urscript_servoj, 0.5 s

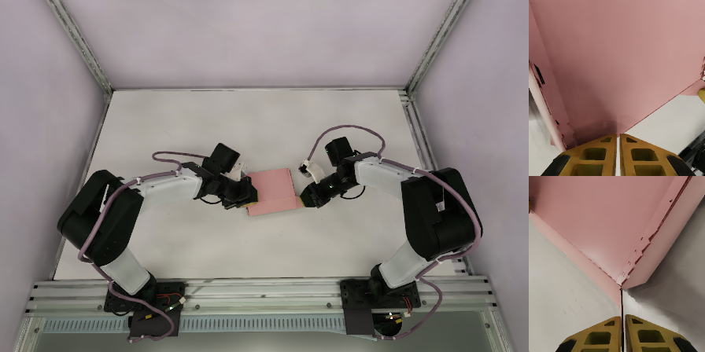R joints 17 95 50 -34 -37 -16, 256 -123 44, -4 62 -78, 58 -62 -52, 1. L joints -35 98 52 -17 30 -46, 255 21 52, 3 -63 -77, 4 -77 64, 0. Camera -112 -3 852, 49 -1 -87, -1 -100 0
servoj([0.2940, 1.6643, 0.8662, -0.5848, -0.6409, -0.2874]) # right
rq_move(253) # right
servoj([-0.6165, 1.7112, 0.9109, -0.2898, 0.5185, -0.8049]) # left
rq_move(255) # left

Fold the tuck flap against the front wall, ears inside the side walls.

servoj([0.2547, 1.9453, 1.1815, -1.0926, -0.7518, -0.3286]) # right
rq_move(255) # right
